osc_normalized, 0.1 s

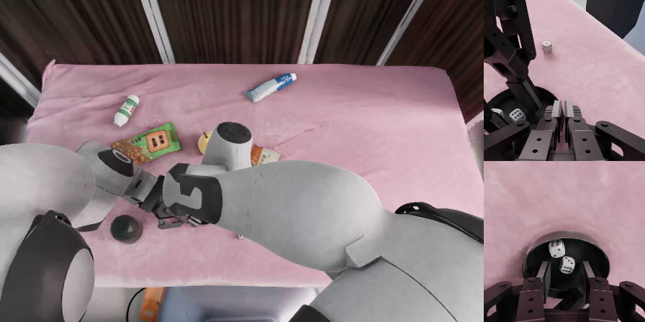R 434 73 27, -23 29 -93, -81 -58 2, 29. L 399 103 27, -41 -72 -56, -87 49 0, 4. Camera 232 -37 851, 38 0 -93, -3 -100 -1

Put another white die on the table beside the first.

[-0.011, -0.006, 0.011, 0.000, 0.000, 0.000, 0.33, 0.000, 0.000, 0.000, 0.000, 0.000, 0.000, 1.00]
